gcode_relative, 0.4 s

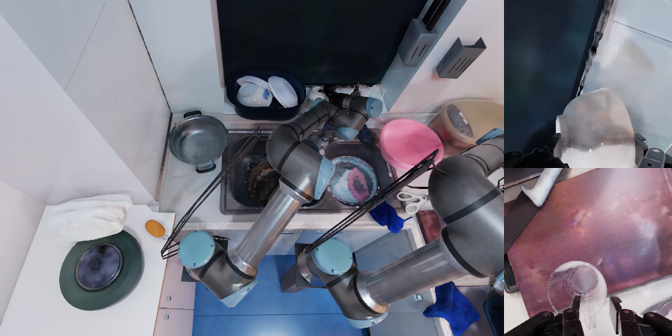R 224 -865 104, -5 -8 -100, 25 96 -8, 36. L 757 -270 63, 67 48 -56, -46 -33 -83, 76. Camera -168 42 1004, 48 1 -87, 4 -100 1

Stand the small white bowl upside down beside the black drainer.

T2 G91 G1 X-0.1 Y-0.9 Z-3.3 A0.0 B0.0 C0.0 S34.9
